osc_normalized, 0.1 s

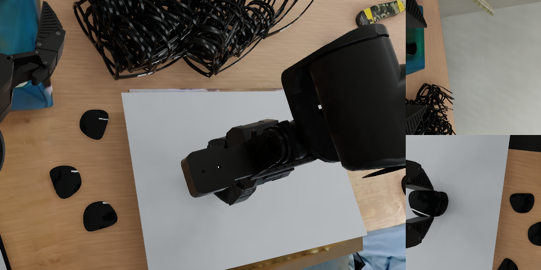R 282 -78 90, 0 0 -100, 97 23 0, 43. L 482 239 240, 95 -13 -30, -14 -99 0, 108. Camera 153 196 759, 26 -34 -90, -10 -94 33

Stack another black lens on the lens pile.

[0.006, 0.010, -0.023, 0.002, -0.001, 0.024, 0.41, 0.000, 0.000, 0.000, 0.000, 0.000, 0.000, -1.00]
